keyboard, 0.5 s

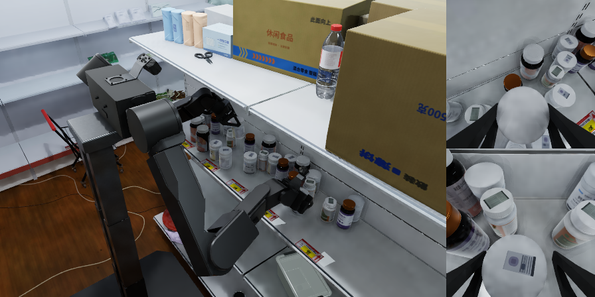R 276 809 875, 64 61 46, 58 0 -81, 77. L 54 681 1194, 73 68 12, 16 0 -99, 52. Camera 870, 0 56 83, 100 0 0

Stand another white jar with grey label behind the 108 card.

R> a1 w1 x65 L> d13 f55 s13 k1 q5 j5 x41
